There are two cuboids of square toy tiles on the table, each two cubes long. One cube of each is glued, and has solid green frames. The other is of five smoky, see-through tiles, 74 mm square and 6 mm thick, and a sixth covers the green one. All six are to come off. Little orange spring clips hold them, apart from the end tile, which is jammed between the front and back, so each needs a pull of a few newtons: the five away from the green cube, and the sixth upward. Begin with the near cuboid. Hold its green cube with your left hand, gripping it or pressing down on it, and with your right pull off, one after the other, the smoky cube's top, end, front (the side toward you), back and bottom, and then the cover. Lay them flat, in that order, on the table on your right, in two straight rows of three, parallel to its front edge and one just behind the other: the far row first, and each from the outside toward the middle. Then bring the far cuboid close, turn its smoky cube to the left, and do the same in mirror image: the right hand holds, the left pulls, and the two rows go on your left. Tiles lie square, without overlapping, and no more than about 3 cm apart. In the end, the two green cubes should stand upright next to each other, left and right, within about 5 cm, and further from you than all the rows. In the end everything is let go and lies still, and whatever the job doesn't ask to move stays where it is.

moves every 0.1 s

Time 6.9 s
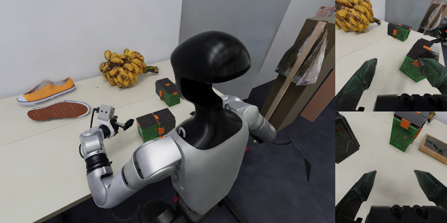C542 R532632404435558550550483585083e586609345 L455619371542527587591488460082e459611294

L499500493499510503500
L499500486499520506500
L497501478498530509500
L497503474498536511500
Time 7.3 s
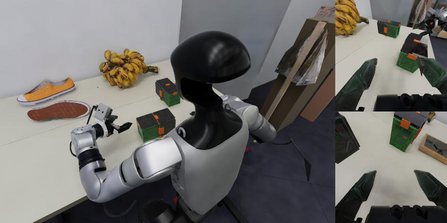C542 R532632404435558550550483585083e586609345 L455618367562531572577493437082e455606297

L501511473497539512500
L506520474496539512500
L514528486497525507500
L517536497498509502500
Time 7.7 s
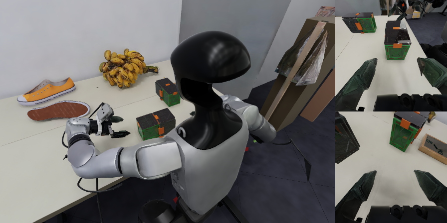C542 R532632404435558550550483585083e586609345 L459623361581541542546499411082e449594305

L514527500
L505508502
hold
L498499501
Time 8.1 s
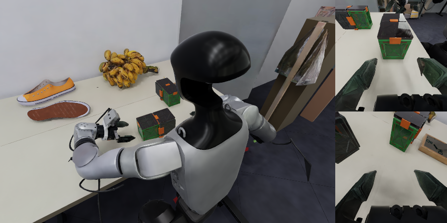C542 R532632404435558550550483585083e586609345 L462628361582541540545498411082e450596305

L498499501
L498499500
L498499500
L498499501
L499499500
Le498495500
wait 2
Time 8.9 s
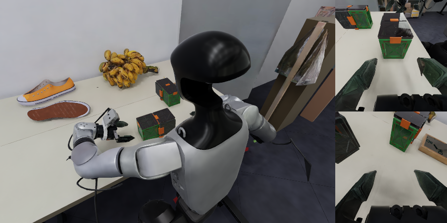C542 R532632404435558550550483585083e586609345 L461628361581542540545499411082e449595305

hold
hold
hold
hold
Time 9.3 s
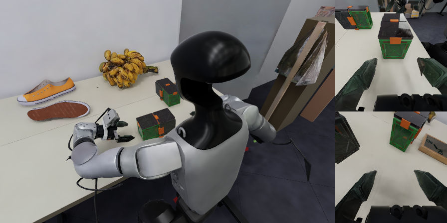C542 R532632404435558550550483585083e586609345 L462628361581541541545499411082e449595305

hold
hold
hold
hold
L507502506
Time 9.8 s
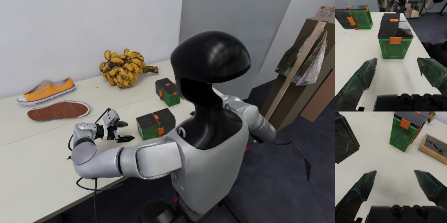C542 R532632404435558550550483585083e586609345 L462628362581542541546499411082e449595305

L515505511
L517507510
L516508507
R492494495499493498500 L513507505
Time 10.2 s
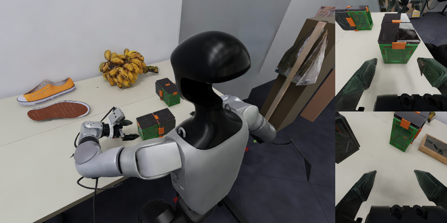C542 R532631404435558549549482585083e586609346 L466629365581541542546500411082e450596306

R484489489497486496500 L512507504
R470480479494475493500 L512508504
R462475471491467491500 L512509504
R457472465490462489500 L514509505
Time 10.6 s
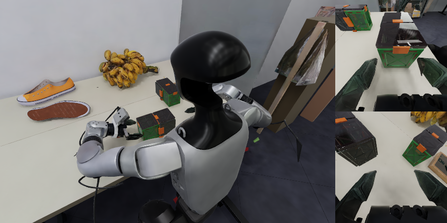C542 R520622398427564525517482597083e584601359 L470631367581542542546500411082e450597307

R458475462487460488500 L515510505
R460478463486461487500 L516511505
R463481464486462485500 L516511506
R470497470488472487500 L511508503
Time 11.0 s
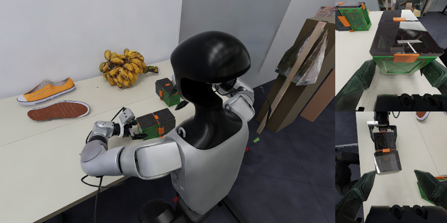C542 R502610384434573481465493593083e571589377 L474634370581542542546500411082e451598308

R475510478491481489500 L506505501
R481522487495492493500 L503503499499500500478
R482523494499497497500 L503503499499500500478
R490515500 L503503499499500500488
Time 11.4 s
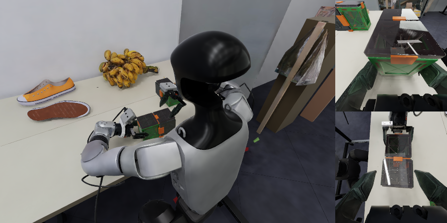C542 R496617377444576466452504588083e561590381 L475634370581542542546499411073e451598309

R495505504 L502503499499501500488
R498498505 L502502499500501500488
R498497505 L501502499
R498497504 L501502499
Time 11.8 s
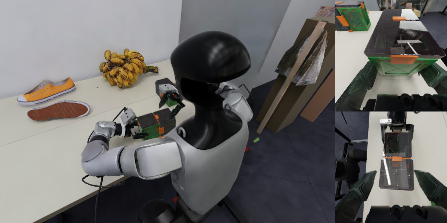C542 R495618378444576466453504588083e561590381 L475634370581541542546500411073e451599309

R498497504 L501501499
R498497504
R499497503
R499498502
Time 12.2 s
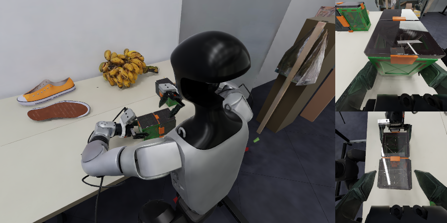C542 R495618379444576468454503589083e561590381 L475634370581541542546500411073e451599309

R499498500
hold
hold
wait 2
R502504501500502500500
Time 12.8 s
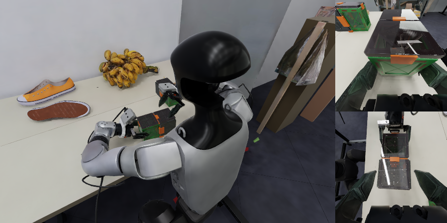C542 R495617379443576468454503589083e561590381 L475634370581541542546500411073e451599309

R504509503500505500500
R504512502500504499500
R502513501
R501509500
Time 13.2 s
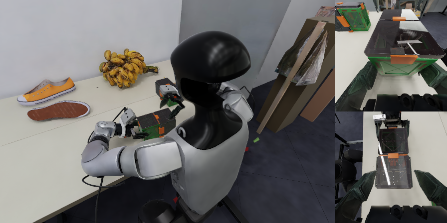C542 R496620380442576471458503591083e562592380 L475634370581541542546500411073e451599309

R501506499
R501503500500500500480
R501503499500500500480
R500502501501500500489
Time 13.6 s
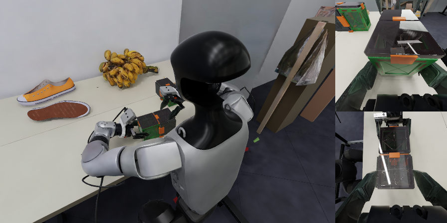C542 R496621379442576470457503590074e562593380 L475634370581541542546500411073e451599309

R500502501501500500489
R500502501500500500489
R506502503
R512502506
R517500508
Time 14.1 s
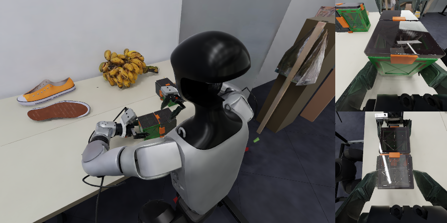C542 R497621380442575469455502590074e564592379 L476634370582540542545500411073e452599309

R519498510
R520489511 L496501499
R518480508 L496501499
R511484503 L497501499
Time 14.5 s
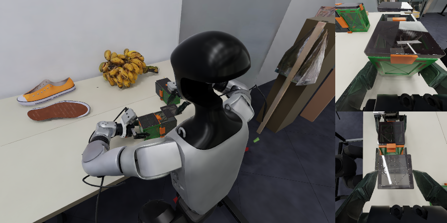C542 R504617384442577472458501591074e569589378 L476634370582540541545500411073e452599309

R504492500 L498501500
R501497499
hold
hold
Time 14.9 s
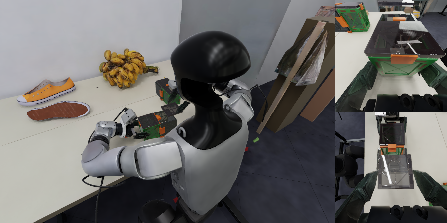C542 R504616384442576472458502591074e569588378 L476634370582540541545500411073e452599309

hold
hold
hold
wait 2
R508503507500507500490
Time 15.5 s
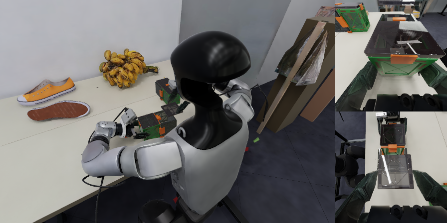C542 R505616384442576471458502591074e570588377 L476634370582540541545500411073e452599309

R516507514500514500490
R530512525500525500490
R537514531501532500490
R544514538502539501490
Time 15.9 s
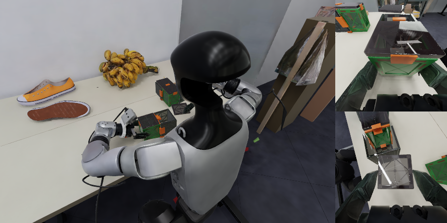C542 R517623393437577489490505599074e579590372 L476634370582540541545500411073e452599309

R545512542503541502490
R548512545503543501490
R550512547503543501490
R553516546502544500490
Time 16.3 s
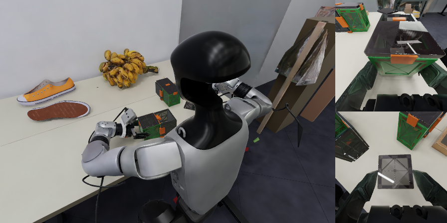C542 R533628408440576524540504591074e585595364 L476634370582540541545500411073e452599309

R556518545501544499490
R556520542500543499490
R558522540499543498490
R543522528500531497490
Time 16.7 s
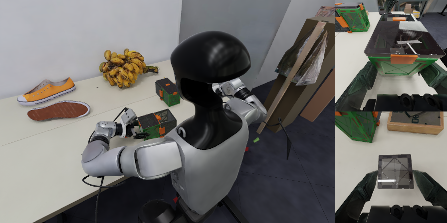C542 R550635423458576550580505560074e583602361 L476634370582540541545500411073e452599309

R530523516499519497490
R516523505500508497490
R507522502500503497490
R503516500
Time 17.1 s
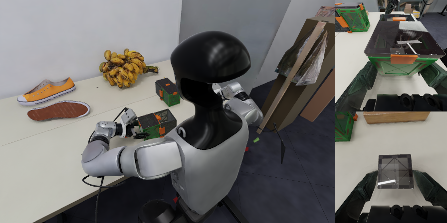C542 R555642426465576554587504550074e581605361 L476634370582540541545500411073e452599309

R503510499
R502505498500500498514
R502505497499500498509
R502505497499500498506
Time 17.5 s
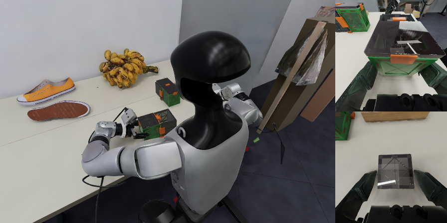C542 R555642426465576555587504550081e581606361 L476634370582540541545500411073e452599309

R503504497
R502504497
R502504497
R502494497
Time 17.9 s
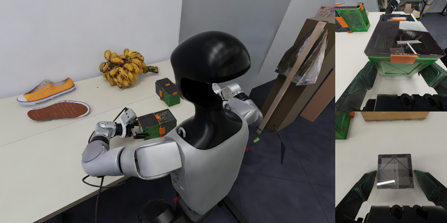C542 R556643426466577555587503550081e581606361 L476634370582540541545500411073e452599309

R501485497
R501486498
R498488502
R497492503
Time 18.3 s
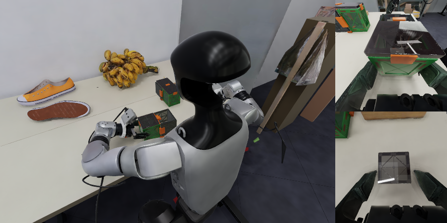C542 R557641425468579553587503549081e582604361 L476634370582540541545500411073e452599309

R497494503
R497493504
R497494504
R498495503
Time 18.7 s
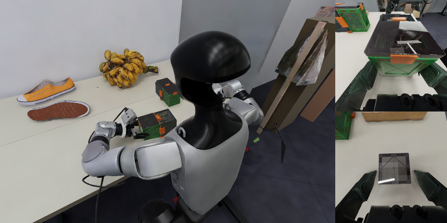C542 R556640425467578553587503549081e581604361 L476634370582540541545500411073e452599309

R499497502
R499498501
hold
hold
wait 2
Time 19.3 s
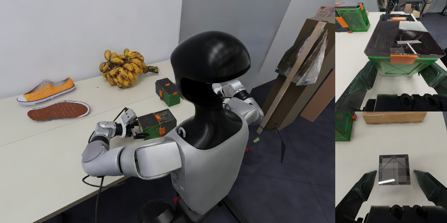C542 R556639425467577554587503550081e582604362 L476634370582540541545500411073e452599309

R492496497500493495460
R485493493501486489460
R473489485500474479463
R463488479499466473482
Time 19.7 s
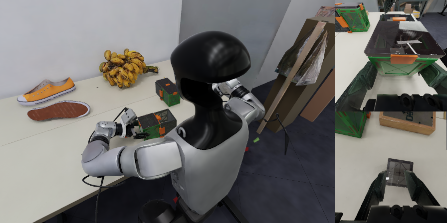C542 R549634424468581550573488567034e581598365 L476634370582540541545500411073e452599309

R459487475498461467494
R459490472497459464500
R464493470497458463500
R469498470497458463500
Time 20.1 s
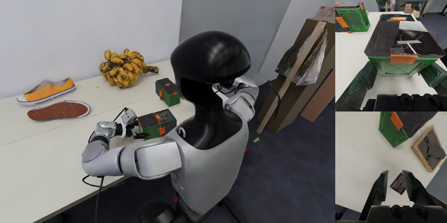C542 R530624416476590537519467592031e573583377 L476634370582540541545500411073e452599309

R475501470498457464500
R476501472500456466500
R478502472500453469500
R477499474500451473500
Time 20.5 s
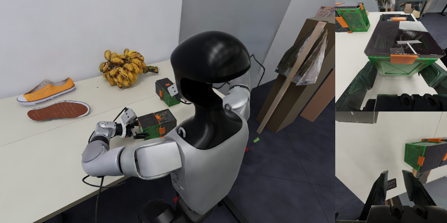C542 R519620405491595529454470584031e563571381 L476634370582540541545500411073e452599309

R479498474499449477500
R478497474498448481500
R480497474497447485500
R480497473497445488500
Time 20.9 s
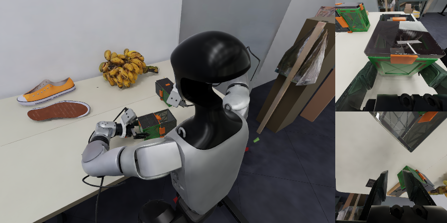C542 R512620394495598521408487537031e559567382 L476634370582540541545500411073e452599309

R481496473496445490500
R480495473495445491500e485491501
R481497478496452492500e481492501
R486503480495459492500
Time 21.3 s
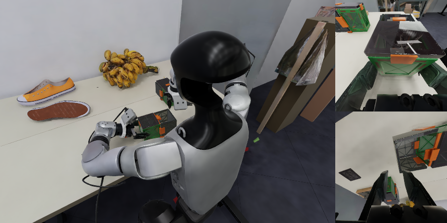C542 R506619385496599512403499475031e555566382 L476634370582540541545500411073e452599309

R491514488496474495500
R494518496498486498500
R496523503500495499500
R496523505
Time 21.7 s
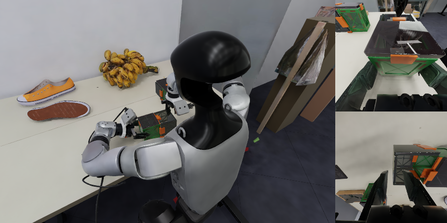C542 R505625382497600507410501457031e551568383 L476634370582540541545500411073e452599309

R496515506
R497506505
R497501504
R497500503
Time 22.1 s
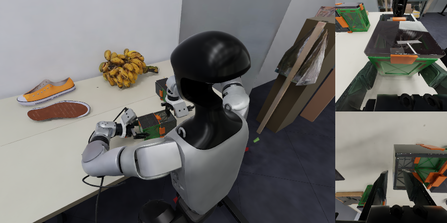C542 R505628382497600507410501457031e551570383 L476634370582540541545500411073e452599309

R497500503
R497500503
R498500502
hold
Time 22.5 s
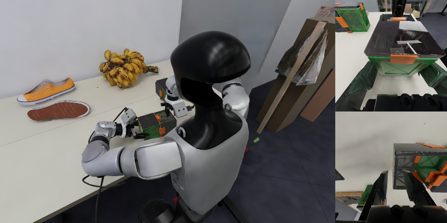C542 R504628383497600508410501457031e550570383 L476634370582540541545500411073e452599309

hold
hold
R499500500501500500469
R499500500501500500469
R500499500500500500484
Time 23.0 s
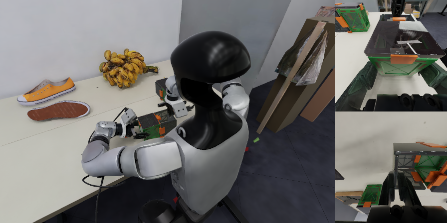C542 R504628383497600508410501457006e550570383 L476634370582540541545500411073e452599309

R500499500500500500495
R500499500500500500495
R500499500500500500495
R507499503
R514498506
R516487507
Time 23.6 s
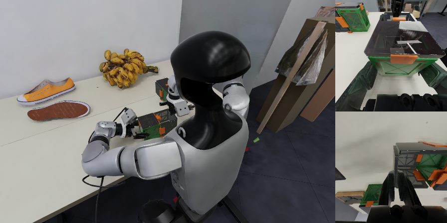C542 R506627385496600508409500458006e553569383 L476634370582540541545500411073e452599309

R515478506
R508482501
R503492498
R501499498
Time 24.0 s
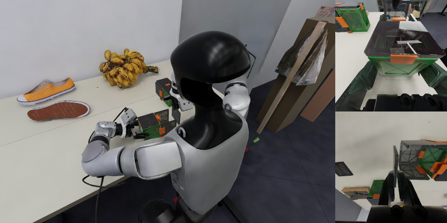C542 R509622386496600509409501458006e556567382 L476634370582540541545500411073e452599309

hold
hold
hold
R506501504500508505495
